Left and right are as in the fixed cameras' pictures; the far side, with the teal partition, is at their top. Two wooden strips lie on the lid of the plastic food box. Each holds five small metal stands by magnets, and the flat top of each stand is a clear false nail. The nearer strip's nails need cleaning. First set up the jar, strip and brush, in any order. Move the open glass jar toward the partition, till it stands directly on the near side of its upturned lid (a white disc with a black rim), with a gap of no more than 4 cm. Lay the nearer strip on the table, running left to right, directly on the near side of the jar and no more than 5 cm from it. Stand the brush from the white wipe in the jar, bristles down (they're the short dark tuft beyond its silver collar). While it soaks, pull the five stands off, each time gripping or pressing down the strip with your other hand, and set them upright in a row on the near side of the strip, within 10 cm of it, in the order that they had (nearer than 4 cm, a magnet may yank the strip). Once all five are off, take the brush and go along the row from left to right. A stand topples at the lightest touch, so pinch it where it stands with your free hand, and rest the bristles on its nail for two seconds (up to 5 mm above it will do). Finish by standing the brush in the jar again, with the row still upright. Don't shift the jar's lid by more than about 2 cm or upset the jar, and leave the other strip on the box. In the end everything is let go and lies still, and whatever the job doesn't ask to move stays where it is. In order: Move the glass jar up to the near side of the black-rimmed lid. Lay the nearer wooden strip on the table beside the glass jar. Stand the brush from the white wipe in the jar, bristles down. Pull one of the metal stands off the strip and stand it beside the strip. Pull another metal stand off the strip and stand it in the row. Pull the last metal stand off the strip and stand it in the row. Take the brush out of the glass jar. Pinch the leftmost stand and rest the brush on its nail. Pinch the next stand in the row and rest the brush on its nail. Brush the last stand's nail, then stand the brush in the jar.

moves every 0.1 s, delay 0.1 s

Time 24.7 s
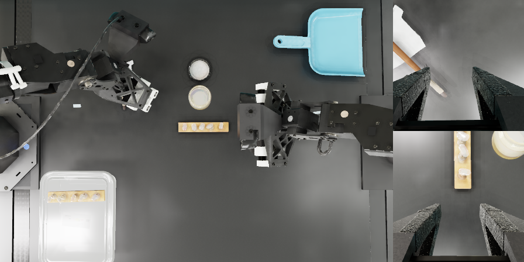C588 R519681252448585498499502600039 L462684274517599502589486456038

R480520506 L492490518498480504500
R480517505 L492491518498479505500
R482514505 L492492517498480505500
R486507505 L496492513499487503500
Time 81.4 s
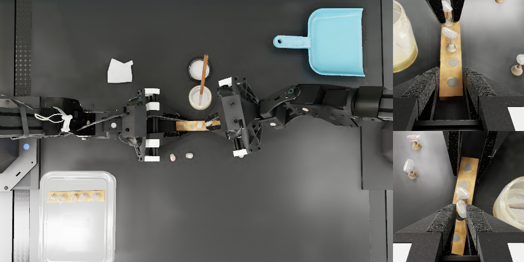C588 R502685254428569487485503599009 L492692254593537501501501400020

R507497491500520494500
R508499493500522494500
R508499493500522494500
R507498494500523496500
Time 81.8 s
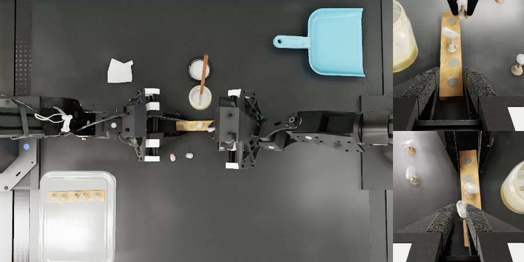C588 R505686250434575504511504599009 L492693254593538501501501400020

R504496495500523497500
R502494495502522498500
R502496495502522498500
R503498495502522498500
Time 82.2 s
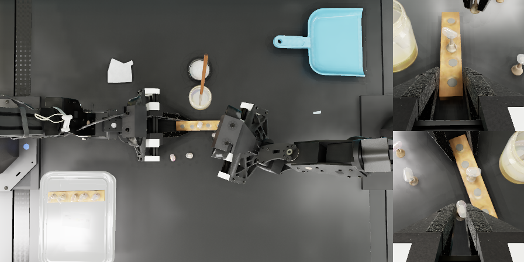C588 R507686247440577521538504592009 L492693254593538501501501400020

R504498496502523499500
R504498497502523499500
R503499497503523499500
R503498496503523500500
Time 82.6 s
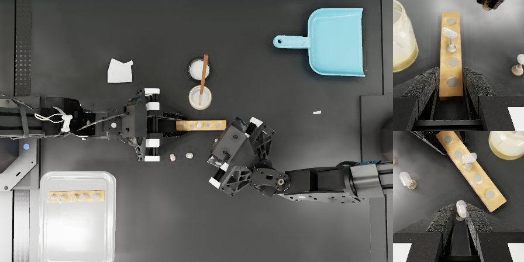C588 R508686245450578538562502578009 L492693254593538501501501400020

R503498495504523501500
R503497495504523501500
R503497496504522501500
R503497497505522501500
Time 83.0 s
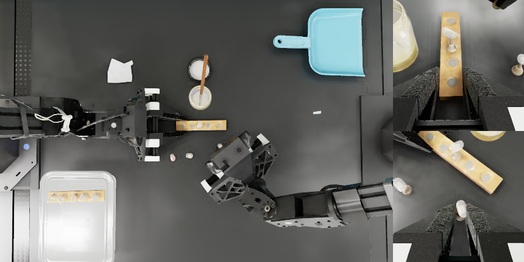C588 R510686242463577552582500558009 L492693254593538501501501400020

R503498496505522502500
R503497496506522502500
R503496496506522502500
R503496496506523502500
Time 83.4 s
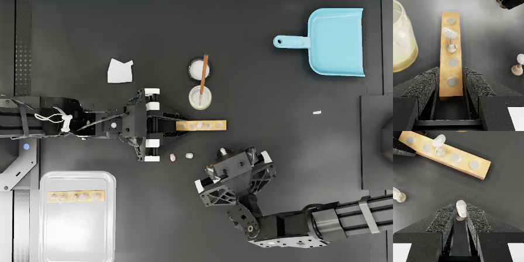C588 R511687240476574563593499537009 L492693254593538501501501400020

R503496496506523503500
R503500497505519503500
R503505498505515502500
R501507500504509501500
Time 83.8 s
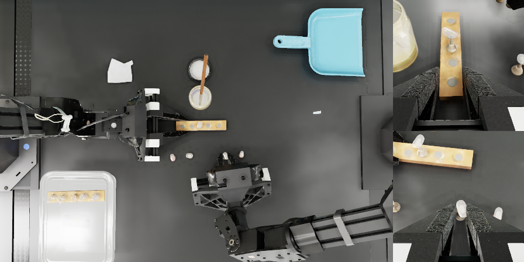C588 R512688238493570571600501510009 L492693254593538501501501400020

R500507501503504501500
R499505502
R499504502
R499503502
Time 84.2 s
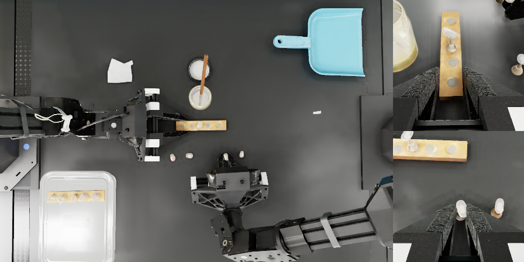C588 R513692238495569572600500506009 L492693254593538501501501400020

R499503502
R499504503
R500503503
R500502503
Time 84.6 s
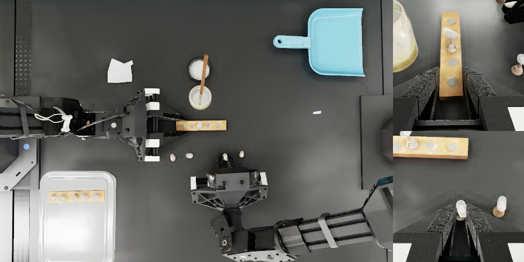C588 R512693238494568573600501506009 L492693254593538501501501400020

R501502503
R501502503
R501503503
R501502503
R501503503
R501503503
R501503503
R501503503
R501502502500500500514
R501502502500500500514
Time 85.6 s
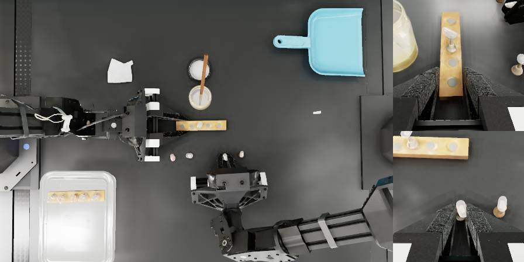C588 R512693238494568573600502507014 L492693254593538501501501400020

R501502503500500500509
R502502504
R502501504
R502501503
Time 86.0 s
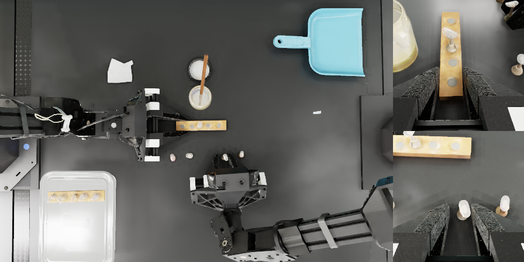C588 R512693238493568573600502507023 L492693254593538501501501400020

R503502504
R503499496
R503496489
R503487486
R502479484
R493474500
R485471515
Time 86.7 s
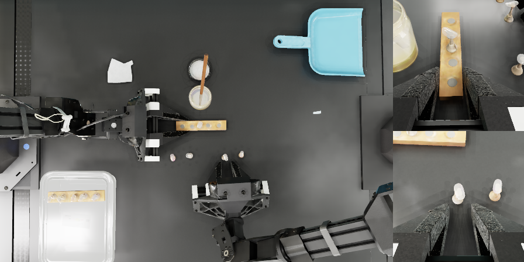C588 R513691233495569573600500507023 L492693254593538501501501400020

R479476527
R478481533501502502500
R480486531501502502500
R483490525
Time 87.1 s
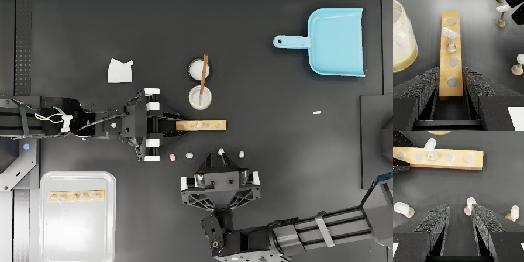C588 R507687239495569572600500507023 L492693254593538501501501400020

R488493518
R490494515501500501506
R491494515501500501506
R492493515
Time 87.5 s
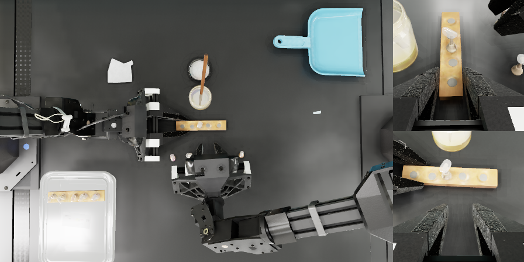C588 R503686244494569572600501507028 L492693254593538501501501400020

R492493515
R493493514
R493493514
R492493514
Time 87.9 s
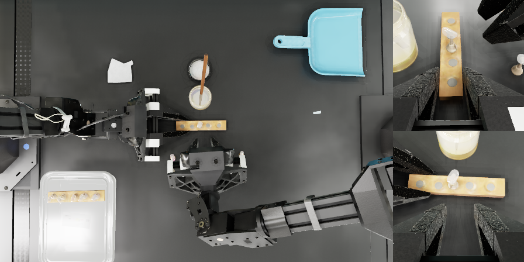C588 R501686247494569572600501507028 L492693254593538501501501400020

R494494512
R496493509
R497492507
R498493507
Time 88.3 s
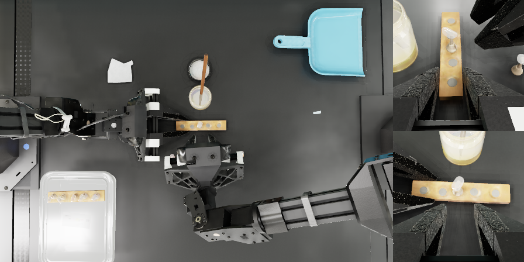C588 R500686248494569572600501507028 L492693254593538501501501400020

R498493506
R498493506
R499494506
R499495504
R499496501
